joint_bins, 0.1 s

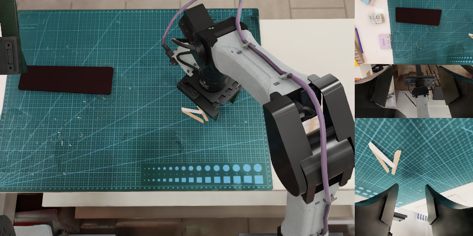R joints 25 113 80 -56 0 -21, 305 -98 35, 2 1 -100, 72 -70 0, 52. L joints 12 86 111 -88 6 9, 273 275 306, 45 -1 -89, 1 -100 2, 87. Camera -6 -10 850, 33 1 -94, -1 -100 -1

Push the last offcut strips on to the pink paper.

131 132 133 125 128 129 167 128 128 128 128 128 128 255
